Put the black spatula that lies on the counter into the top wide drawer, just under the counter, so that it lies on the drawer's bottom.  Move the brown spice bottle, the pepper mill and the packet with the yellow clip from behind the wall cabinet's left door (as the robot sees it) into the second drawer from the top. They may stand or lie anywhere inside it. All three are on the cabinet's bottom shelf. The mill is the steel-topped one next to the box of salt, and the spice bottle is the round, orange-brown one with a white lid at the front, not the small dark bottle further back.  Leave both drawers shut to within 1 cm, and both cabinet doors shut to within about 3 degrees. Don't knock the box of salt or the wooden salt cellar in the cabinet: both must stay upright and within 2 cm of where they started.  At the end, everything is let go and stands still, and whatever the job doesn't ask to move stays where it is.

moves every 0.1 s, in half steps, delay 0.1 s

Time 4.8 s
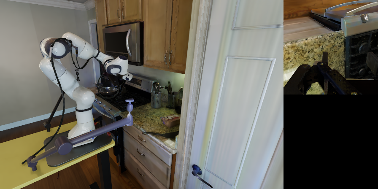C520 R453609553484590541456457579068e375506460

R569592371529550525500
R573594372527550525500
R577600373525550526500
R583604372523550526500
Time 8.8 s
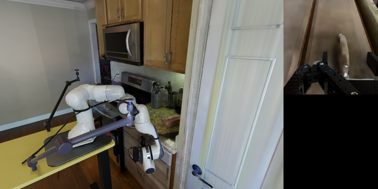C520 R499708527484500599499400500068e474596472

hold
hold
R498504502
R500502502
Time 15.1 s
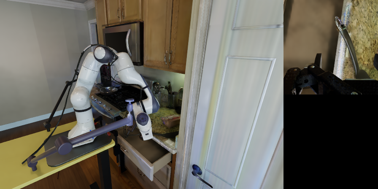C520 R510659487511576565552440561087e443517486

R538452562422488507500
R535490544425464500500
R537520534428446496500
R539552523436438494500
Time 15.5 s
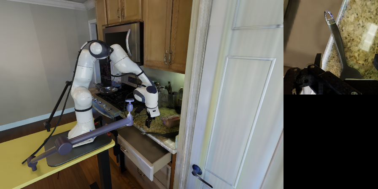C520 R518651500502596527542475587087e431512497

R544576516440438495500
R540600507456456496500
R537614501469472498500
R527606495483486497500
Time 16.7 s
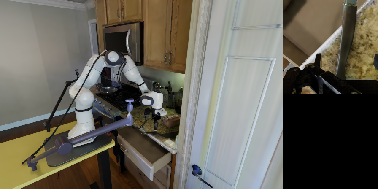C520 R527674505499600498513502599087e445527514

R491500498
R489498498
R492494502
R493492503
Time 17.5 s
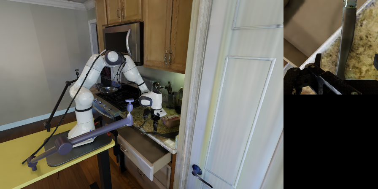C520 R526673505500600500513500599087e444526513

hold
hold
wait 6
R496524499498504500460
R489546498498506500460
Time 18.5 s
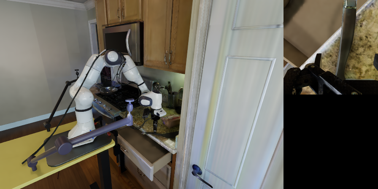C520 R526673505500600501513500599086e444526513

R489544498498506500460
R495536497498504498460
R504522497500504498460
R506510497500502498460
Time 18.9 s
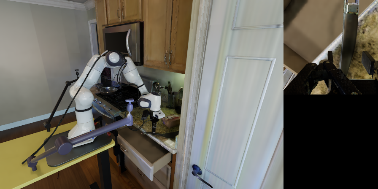C520 R524678505499600500515501599048e445528514

R508472498502502500460
R508440498502502500468
R497396507502510500477
R483360520500516502478
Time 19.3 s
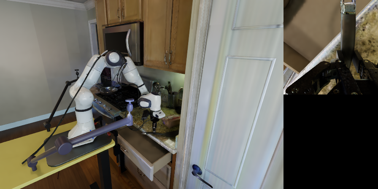C520 R526674504501600500516500599023e443526514

R445368553502540508478
R410392585504560511490
R374440598505578513490
R353478596505586513490
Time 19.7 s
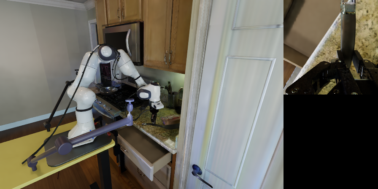C520 R520658515500600503540498592023e431517513

R333518553502578512490
R327542511502570508490
R338568472501554504490
R350586450500542502490
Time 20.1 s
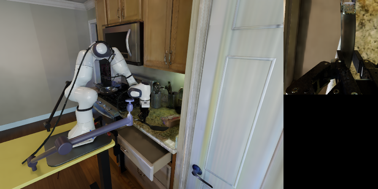C520 R496665521496600504569500573023e424513513

R387606455502528500490e540526517
R422622464500516500490e579556532
R464650474498508500490
R493676483
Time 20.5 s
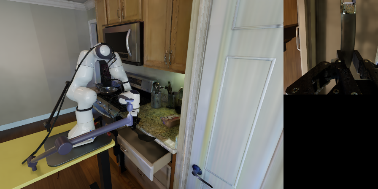C520 R479680516497600505577499564023e430519516

R509688494
R516694501
R519670502
R521642504
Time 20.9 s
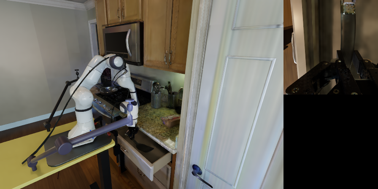C520 R477701514496600505577501563023e445533521

R523608506
R524580508
R522550508
R520528506
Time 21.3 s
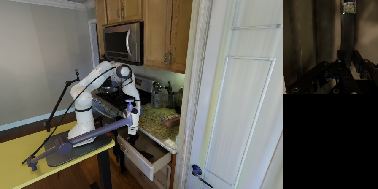C520 R478717514494600504577502563023e455548523

R517514505
R515506503
R513506504
R511506502
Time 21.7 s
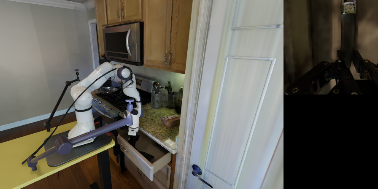C520 R479718515495600504577501563023e456551524

R508506500
R506506499
R504506499
R502506500
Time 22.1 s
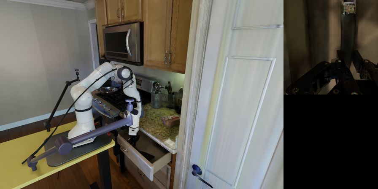C520 R480718515496600504577500563023e456551524

R500506498
R500506498
R498504498
R498504498
R498504498
R498504498
R498504498
R498504498
R498504498500500500520
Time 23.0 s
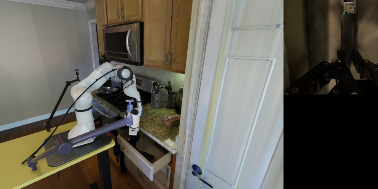C520 R480719515496600504578500563023e456551524

R498504498500500500520
R498472498500500500520
R500436500500500500511
R513392485508500500500
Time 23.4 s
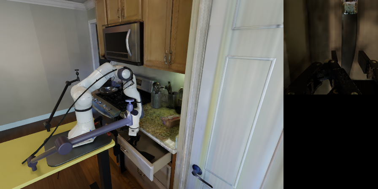C520 R480719514496600503577501563043e456549522

R523358471515500501500
R544342432529500503500
R557342403542502506500
R552352378552502506500
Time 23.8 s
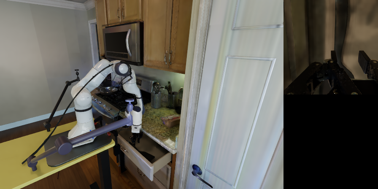C520 R490704506497599510576495565043e454539513

R543364365556500505500
R497388360558494495500
R457410364559490487500
R416432370559488476500
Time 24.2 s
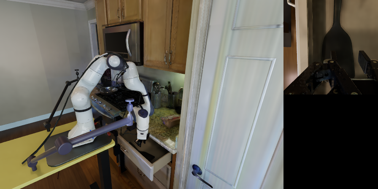C520 R499691484500595532576479562043e454528492

R395446376559488470500
R401470401554492471500
R416490423546494473500
R446544466533492483500
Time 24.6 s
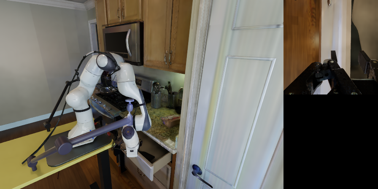C520 R486687460512582555568453556043e453528470

R471592497523492492500
R494618523514492499500
R508628539511494504500
R519592545509494504500
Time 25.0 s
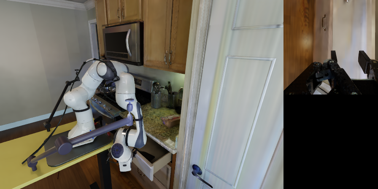C520 R481702455516576563564444553043e459540458

R526556542507496503500
R536518538508500498500
R542492537507500497500
R552480547514500487500
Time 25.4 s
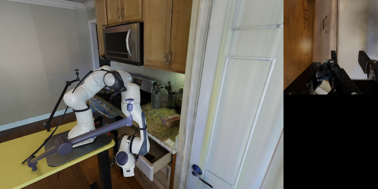C520 R485711459514575565563443552043e465551457

R562476559522500479500
R587476583532502467500
R609474601543502459500
R628470616550502452500
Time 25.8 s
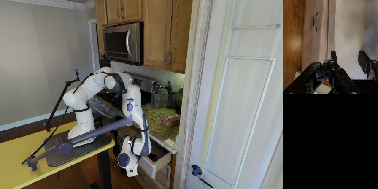C520 R494712466523567571554431548042e466555454

R638468622553500447500
R637468620553500447500
R632470615549498450500
R615474600539498462500
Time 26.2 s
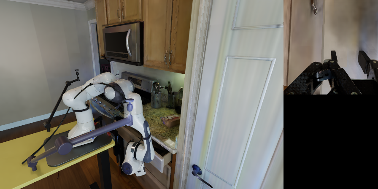C520 R512710482538541583533410530042e467566449

R598476587531498472500e507566495
R574476567521498484500
R557476554515498491500
R533474536511496496500
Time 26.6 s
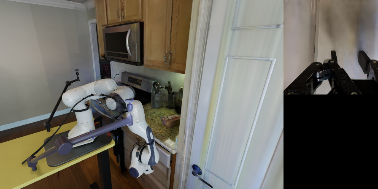C520 R525710492543528586522405521042e467575447

R517476523508496500500
R505476517507496503500
R499476516507496503500
R497476517507496503500
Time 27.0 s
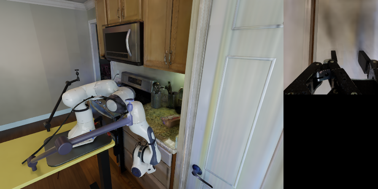C520 R527710492543527586520404520042e468577447

R497476517507496503500
R497476517507496503500
R497480515507496505500
R496484511503496506500
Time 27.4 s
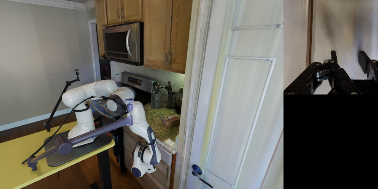C520 R527709493543525587520404518042e468577447

R496490509
R495490507
R495490507
R497492507
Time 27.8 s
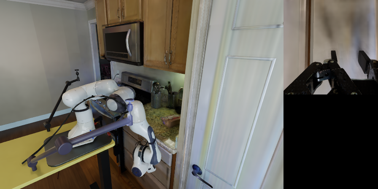C520 R527708494542525587522404517042e468576448

R497492507
R497494507
R499496506
R499498506
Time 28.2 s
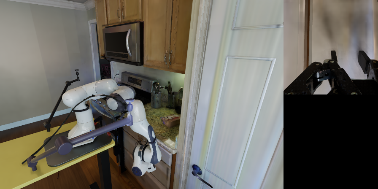C520 R527707494542526587522404518042e468575449

R499498504
R499498504
R499500504
R499500504
R499500504
R499500504
R499500504
R501500504
R501500504
R477514494500496502524
R452528485499492504524
R418556477498488509521
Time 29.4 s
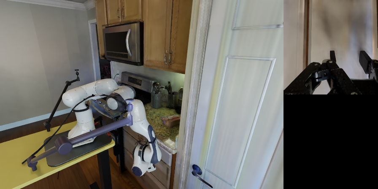C520 R526707495540525588522404517056e468576449

R392586468496484513511
R384620490497482517500
R387644516498482519500
R396662542498480519500
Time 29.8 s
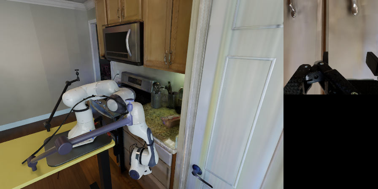C520 R514715494532528590526406520067e468580449

R403674557495478517500
R408680561493476518500
R409682556491476518500
R425662553491480516500
